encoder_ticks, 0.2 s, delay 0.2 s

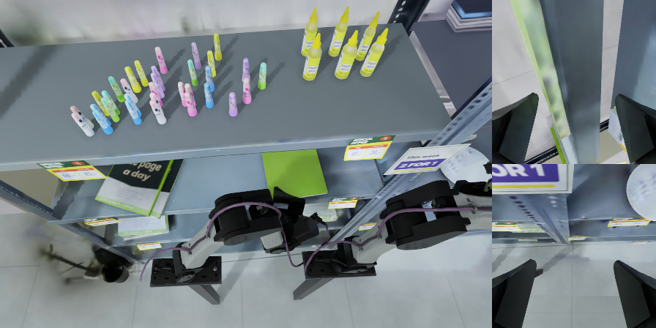R joints -92 93 88 -87 -56 -95, 109 -512 223, 83 -1 -56, 1 -100 3, 87. L joints -77 123 42 31 -57 46, 226 -66 -14, 89 -16 -42, -41 8 -91, 86. Camera -171 49 931, 50 -1 -87, -5 -100 -1
998,3106,3044,1057,1414,967,87,1169,3446,2528,2400,1402,2571,86

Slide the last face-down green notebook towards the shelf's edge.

998,3106,3044,1057,1414,967,87,1171,3464,2525,2413,1411,2571,87
